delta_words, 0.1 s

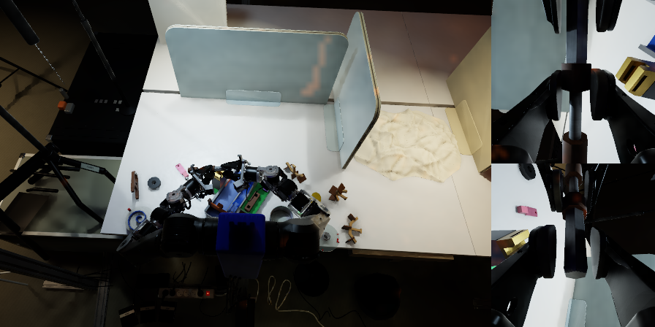R -72 1031 537, -93 25 26, -14 -92 38, 32. L -128 1040 539, 57 23 79, 15 92 -37, 26. Camera 1278, 1 88 48, 100 -1 0

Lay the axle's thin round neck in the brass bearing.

R left 14 down 3 away 6 tipaway 0 open 1 L tipaway 0 close 14
